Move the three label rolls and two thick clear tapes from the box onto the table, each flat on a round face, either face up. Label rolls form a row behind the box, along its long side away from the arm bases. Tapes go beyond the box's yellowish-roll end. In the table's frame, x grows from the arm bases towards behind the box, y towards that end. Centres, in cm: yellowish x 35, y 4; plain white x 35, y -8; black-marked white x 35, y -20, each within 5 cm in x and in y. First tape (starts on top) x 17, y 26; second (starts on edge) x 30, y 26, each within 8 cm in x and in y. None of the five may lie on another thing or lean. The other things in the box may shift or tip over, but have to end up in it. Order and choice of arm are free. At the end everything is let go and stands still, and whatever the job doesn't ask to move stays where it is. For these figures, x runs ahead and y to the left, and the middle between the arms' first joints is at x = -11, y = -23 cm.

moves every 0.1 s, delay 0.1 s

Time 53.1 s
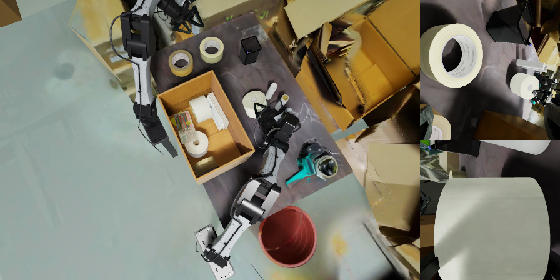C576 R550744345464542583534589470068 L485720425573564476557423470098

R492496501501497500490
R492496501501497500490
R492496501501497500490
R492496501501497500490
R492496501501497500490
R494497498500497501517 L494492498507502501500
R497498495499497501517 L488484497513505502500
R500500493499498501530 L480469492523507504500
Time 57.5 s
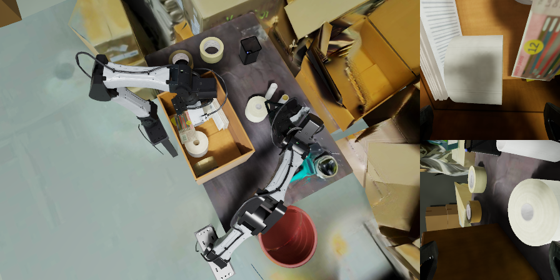C576 R556722336458542580534590471098 L484724340510599512408514463098

R510482494501503498500 L508493505504498493500
R509482494501503498500 L508493505504498493500
R509482494501503498500 L508493505504498493500
R509482494501503498500 L508493505504498493500
R509482494501503498500 L507494504503498494500
R510482494501503498500 L506494503503498494500
R509483495501503498500 L505494503503498494500
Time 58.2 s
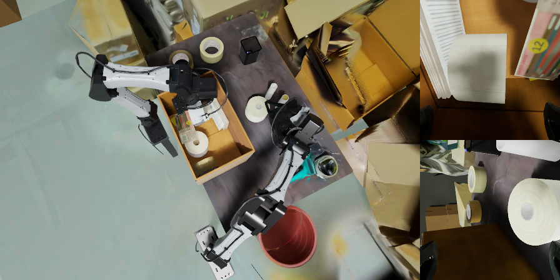C576 R557722335458542580533590471098 L485724341511598513408515463098

R507485497501503498500 L505494503502498495500
R505490498 L505494502502498495500
R504493499 L505494502502498495500
R504494499 L505494502502498495500
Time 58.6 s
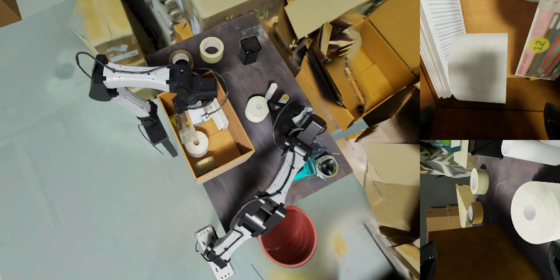C576 R558719335459541581534590471098 L485724341511598514408516463098

R504494499 L505494502502498495500
R504494499 L505494502502498495500
R504494499 L505494502502499495500
R504494499 L504494501501499495500
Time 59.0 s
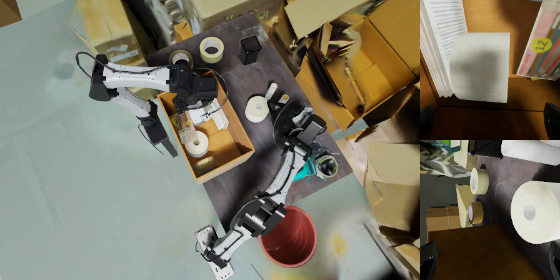C576 R558719335459542581534590471098 L486724342512598515409517462098

R504495499 L502495501501500496500
R503497500 L502496500
R503499500 L501497500
R503500500 L501498500
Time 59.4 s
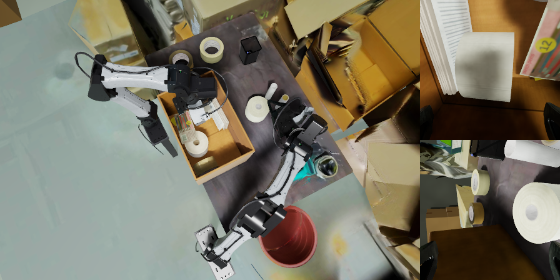C576 R558718334460542582534589471098 L486723342514598515409519462098

R503500500 L501498500
R503501500 L501498500
R503501500
R503501500 L500498500
R503501500
R503501500
R503501500
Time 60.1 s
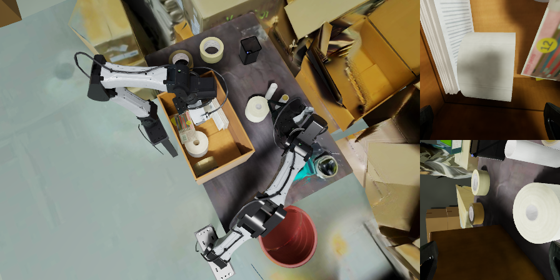C576 R558718335460542582535589472098 L486723342516598516410521463098

R503501500
R502501500
R502501500
hold
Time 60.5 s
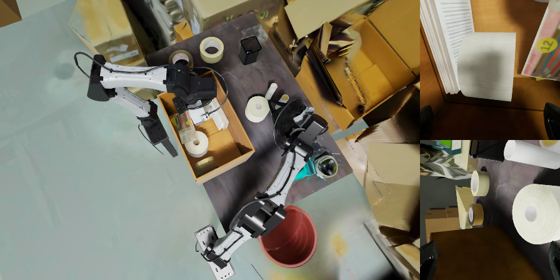C576 R559718334461542582535589471098 L486722342516597516410521463098

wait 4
L507508502500500498500
L515516503500501496500
L516525505500501496500
L517530507500501496500
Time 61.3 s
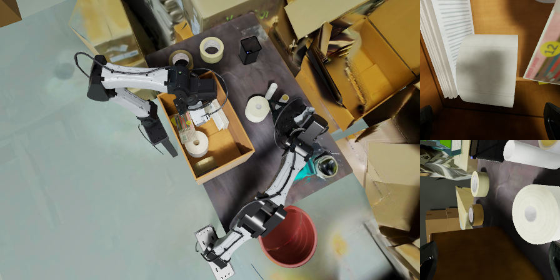C576 R559718334461542582534589471098 L487727342517597516410522463098

L514530507
L512527508500501499500
L508522507500500501500
L504520506
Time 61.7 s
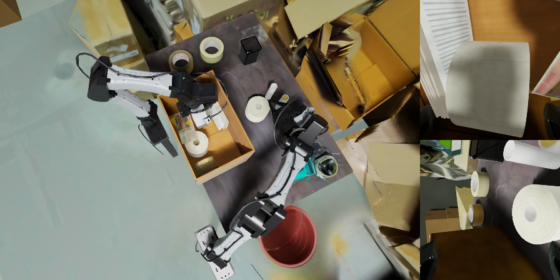C576 R559718334461542582534589471098 L489736343519597516410523463098

L502514505
L502508504
L503503503
L503503503
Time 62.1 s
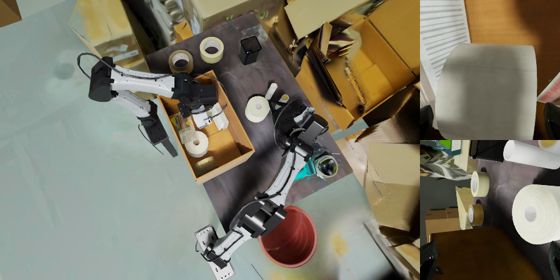C576 R559718334461542582534589471098 L489738343519597516410523463098

L502503503
L501503503
L501503503499501503500
L501503503499501503500
L501503503499501503500
L501503503
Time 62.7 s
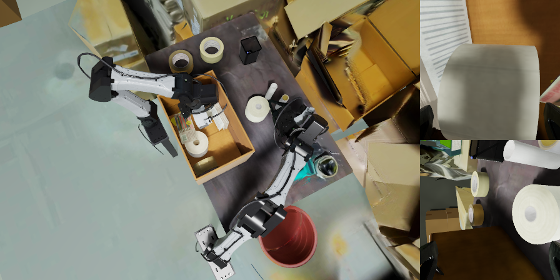C576 R559718334461542582534589471098 L489738344518597516410523463098

L501503502
L501501501
hold
hold
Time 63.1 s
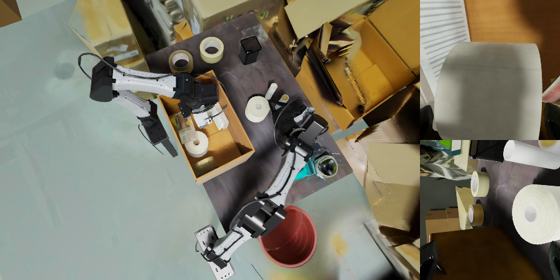C576 R559718334461542582534589471098 L489739344517597516410522463098

hold
hold
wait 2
L502498500
L502498499
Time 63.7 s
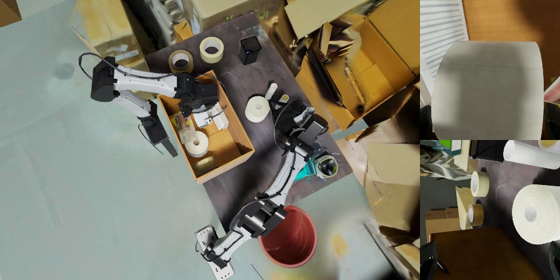C576 R559718334461542582534589471098 L489740345516597517409521463098

L502498499
L502499499
L502499499
L502499499499500499460
L501498498499500499460
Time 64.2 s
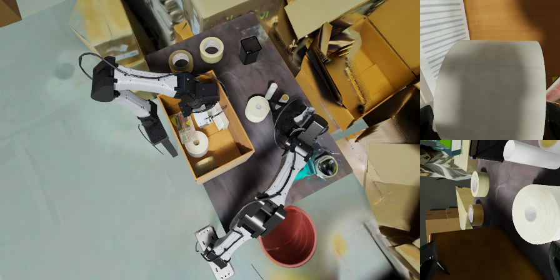C576 R559718334461542582534589471098 L489739345516597517409521464080

L501498498499500499460
L502498499500500499460
L502498499500500499460
L502498499500500499460
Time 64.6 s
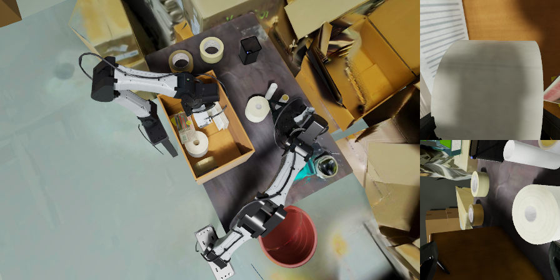C576 R559718334461542582534589471098 L489740345516597516409521464073

L502485497500499498490
L503472496500498497490
L506453495501498495490
L507440496502498493490
L506440492500499492490
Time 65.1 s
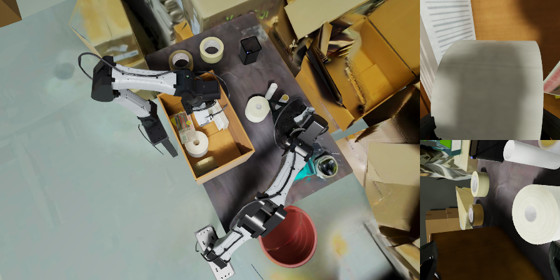C576 R559718334461542582534589471098 L491730344518597516410523463073

L503446490497499493490
L502455487495498493490
L503461484493498492490
L498482486494499497490
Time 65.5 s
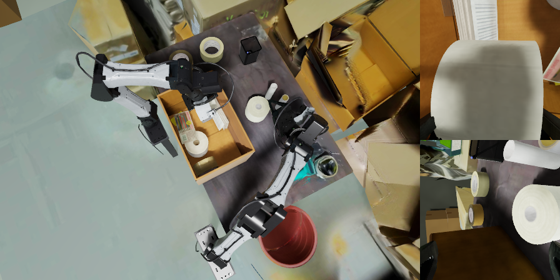C576 R559718334461542582534589471098 L494716342524596514412528462073

L493500490496499502490
L493505494498499503490
L495503495
L497502495
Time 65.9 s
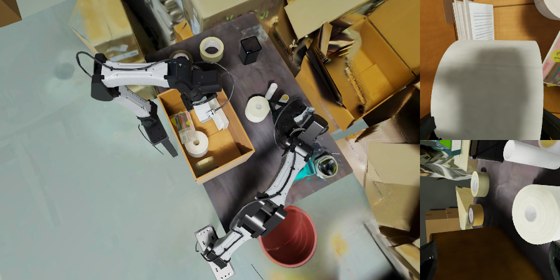C576 R559718334461542582534589471098 L493716341522597511411525461073

L498501495
L498500496
L498500496
L498500496
L498500496
L498500496
L498500496
L498500497
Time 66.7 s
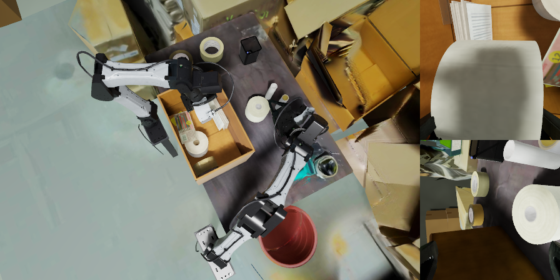C576 R559718334461542582534589471098 L492716340521597511411524460073

L499498499
L499498499
L499497500
L499497500
L499497500
L499497500
L499497500
L499498500
L499498500
L505478491490495489490
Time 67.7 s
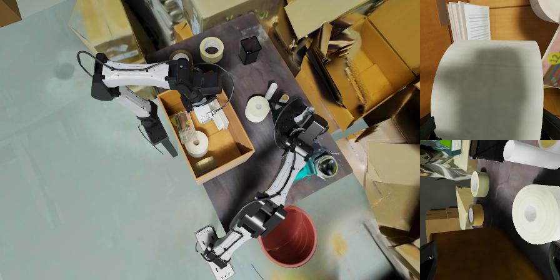C576 R559718334461542582534589471098 L492717340521597511411524460073

L511459482481489481490
L513447476473485476490
L515439475469484474490
L513439477468483476490
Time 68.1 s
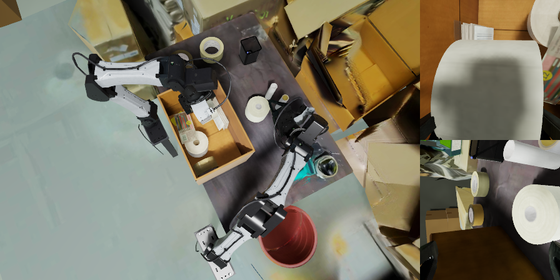C576 R559718334461542582534589471098 L493708334535594496420527446073

L513439478467484477490
L513437478467485478490
L512433479466485477490
L513429483466485476490
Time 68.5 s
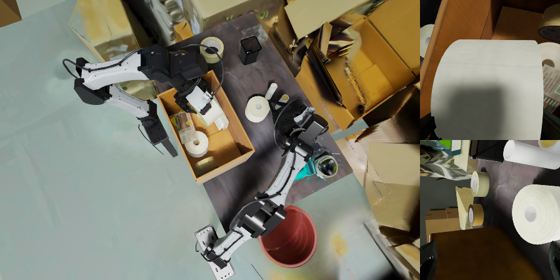C576 R559718334461542582534589471098 L493696330549585479436519426073

L514427486466485476490
L518427493467483476490
L521427498469482476490
L526430506471480476490
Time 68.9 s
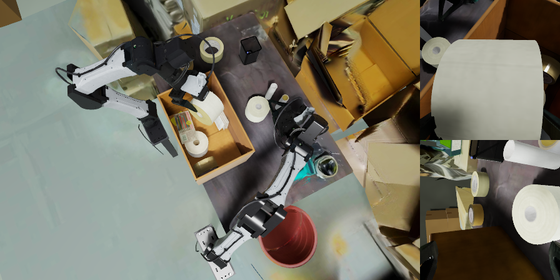C576 R559718334461542582534589471098 L492685329561573470456500410073

L530430512473479475490
L535435520475477476490
L538439525476477478490
L541447532477476479490
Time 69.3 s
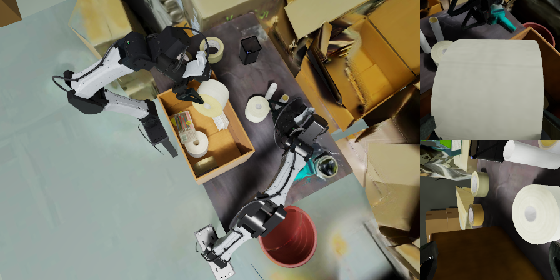C576 R559718334461542582534589471098 L496678335572564474485478404073

L545455537477476481490
L545463542478476482490
L544470545479476483490
L541475547480476483490
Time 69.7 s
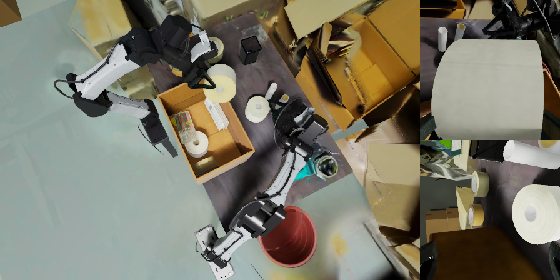C576 R559718334461542582534589471098 L503677347579559484515456411073

L540476549481476483490
L540479553482476482490
L540481556483476482490
L539487559483476481490
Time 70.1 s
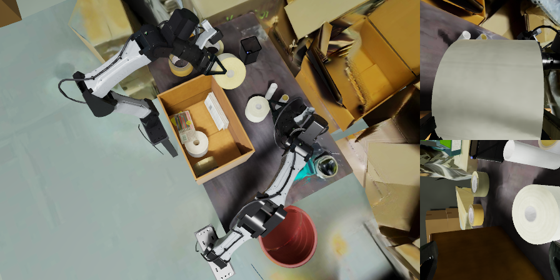C576 R559718334461542582534589471098 L509682360581559494540438433073

L539492560484476481490
L540503560485478481490
L541510559486480482490
L540517551488484482490
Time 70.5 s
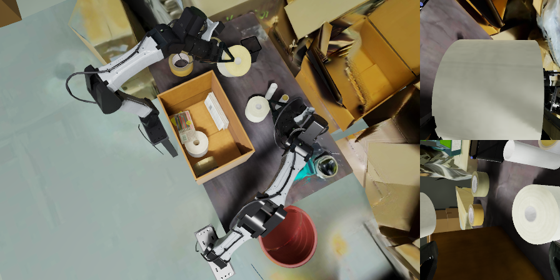C576 R559718334461542582534589471098 L516696373580560500556425464073

L539520543491488482490
L537521530496493482490
L537520523499497481490
L535519518503500481490
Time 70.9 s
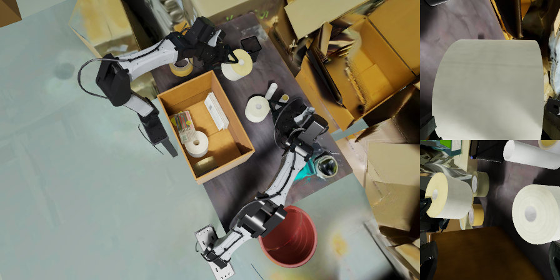C576 R559718334461542582534589471098 L520718380578563500562423487073

L533518515506503480490
L530515514509504480490
L527511514511504480490
L526504514511504481490
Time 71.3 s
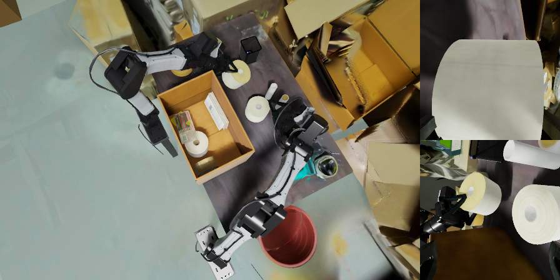C576 R559718334461542582534589471098 L521738380576564499564424493073

L526499513511505481490
L525492512510505482490
L523489511510505483490
L516494507507504488490
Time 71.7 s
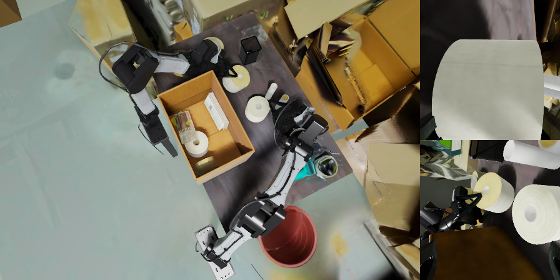C576 R559718334461542582534589471098 L523744381579562499561421491073

L510499504504503492490
L508499504504503494490
L508498503503503494490
L508498503503503494490
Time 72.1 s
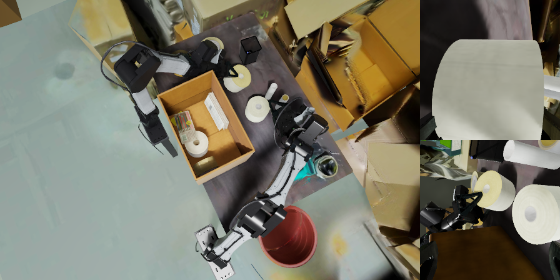C576 R559718334461542582534589471098 L523745381580560500560421490073

L508498503503503494490
L508498503503503494490
L508498504503503494490
L508498503503503494490
L507498503503502495490
L506498503503502495490
L506497503503502495490
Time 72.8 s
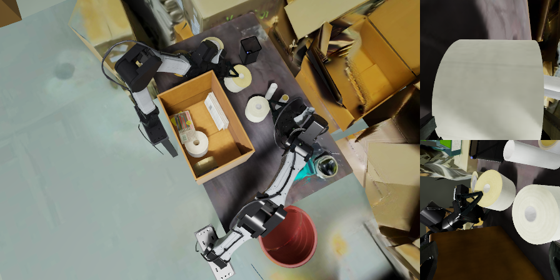C576 R559718334461542582534589471098 L524745381581559499559420490073

L506498503503502496490
L506497503503502496490
L506497503503502496490
L506497503503502496490
L506497504503502496490
L506497503503502496490
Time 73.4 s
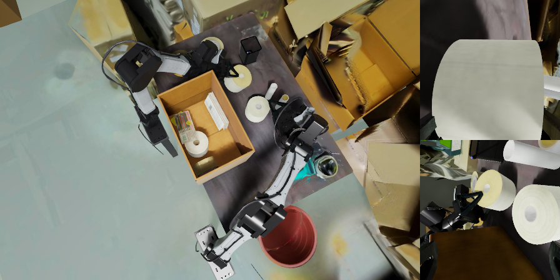C576 R559718334461542582534589471098 L524745381581559499558420490073

L505497503503501496490
L505497503503501496490
L505497503503501496490
L505497503503501496490
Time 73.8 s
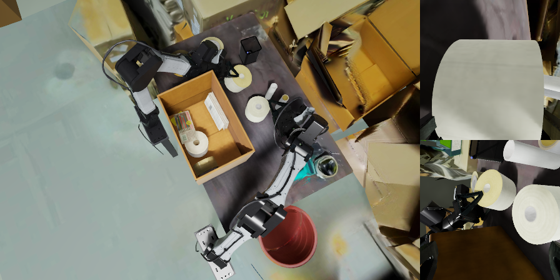C576 R559718334461542582534589471098 L524745381581558499558419489073

L504497503503501497490
L504497503503501497490
L504497503503501497490
L504497503503501497490
L504497503503501497490
L504497503503501497490
L504497503503501497490
L504497503503501497490
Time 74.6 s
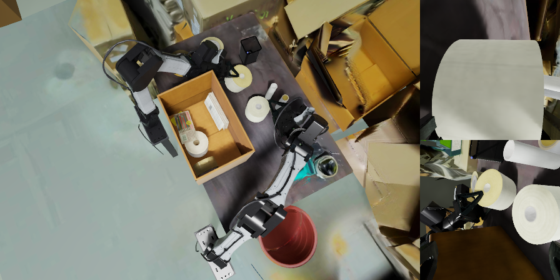C576 R559718334461542582534589471098 L525745382582558499557419489073

L503497503503501498490
L502496502502500498490
L502497502
L502497502
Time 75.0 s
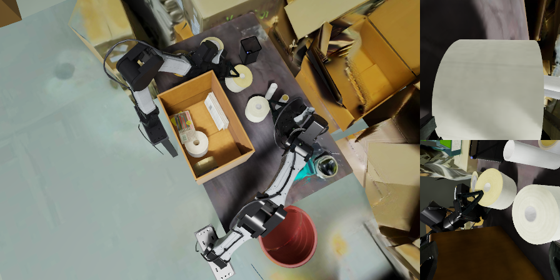C576 R559718334461542582534589471098 L525745382582557499557419488073

L502496502
L502496502
L502496502
L502496502
L502496502
L502497502
R492495501503494490500 L501498502501500499517
R485490502506489480500 L501499501501500500517
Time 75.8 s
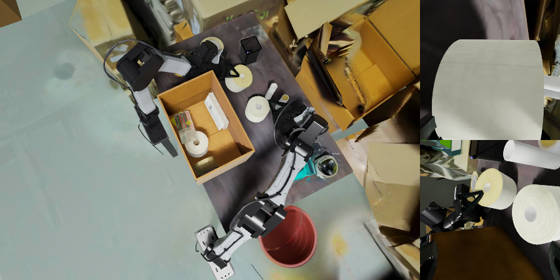C576 R559718334461542582536589471098 L525745382582557499557418488074

R477481503510485472500 L501502501501500500524
R470473505512482468500 L499507500500500501510
R463466504513480466500 L491509502500500501505
R462456503515479464500 L483510504
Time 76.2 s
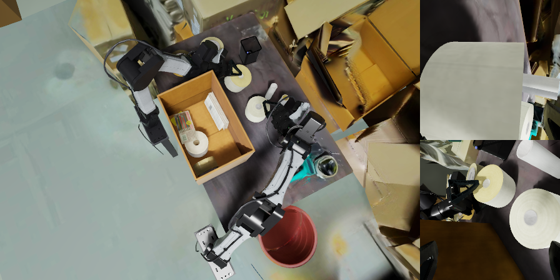C576 R553717336459546579560579485098 L525745382583556500555418487098

R463451499516479464500 L474507506
R464448496517479464500 L468503509
R463447493517478464500 L467487509
R462449491517478464500 L467473506
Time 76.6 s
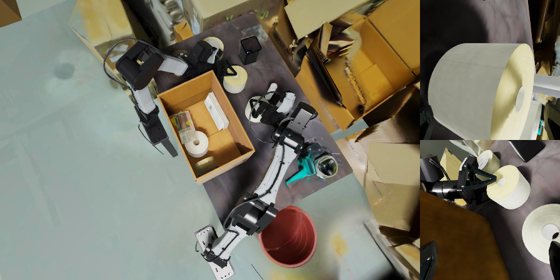C576 R544709338458549576582556509098 L519746386584555501554417486098

R460453489516477465500 L474469498497502505500
R460458487515477465500 L481472492493502508500
R460462485515476466500 L486472488490502510500
R461465483514476466500 L485472486489501510500
